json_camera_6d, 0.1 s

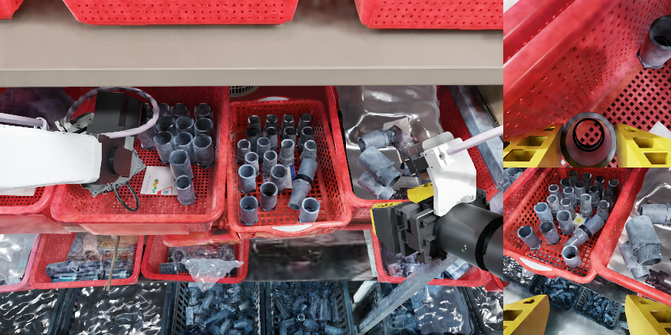R 192 47 463, -34 -21 92, 91 -33 26, 50. L -275 4 664, -45 5 89, 74 -54 41, 33. Camera 617, 0 -58 -81
{"right": {"position": [0.192, 0.047, 0.463], "rotation": [-0.249, -0.921, -0.299, 0.907, -0.330, 0.262], "gripper": 0.050}, "left": {"position": [-0.275, 0.004, 0.664], "rotation": [-0.502, -0.839, -0.207, 0.737, -0.541, 0.405], "gripper": 0.033}}

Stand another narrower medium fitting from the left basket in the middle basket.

{"right": {"position": [0.192, 0.047, 0.463], "rotation": [-0.249, -0.921, -0.299, 0.907, -0.330, 0.262], "gripper": 0.050}, "left": {"position": [-0.274, 0.003, 0.662], "rotation": [-0.503, -0.839, -0.209, 0.738, -0.542, 0.402], "gripper": 0.000}}
